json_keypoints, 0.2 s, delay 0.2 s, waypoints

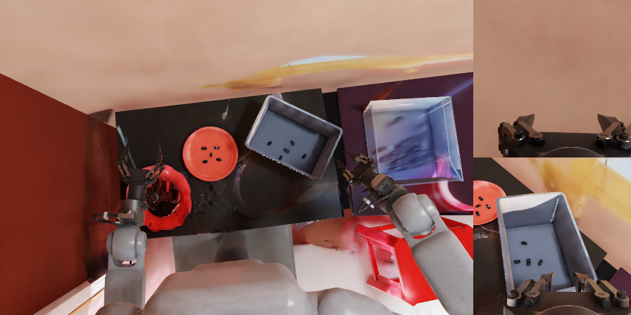R 323 -370 283, 52 28 -81, 67 -72 18, 31. L 418 210 319, 96 -15 -26, -16 -99 -1, 89. Camera 273 -44 1408, 7 -1 -100, -10 -99 0
{"right": {"points": [260.8, -403.2, 379.9, 306.2, -351.9, 278.2, 340.0, -388.4, 287.5]}, "left": {"points": [303.1, 227.6, 349.7, 409.1, 155.6, 318.6, 426.3, 263.6, 319.5]}}

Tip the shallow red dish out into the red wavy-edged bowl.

{"right": {"points": [262.1, -378.3, 368.5, 305.2, -325.7, 266.5, 341.6, -358.0, 277.5]}}
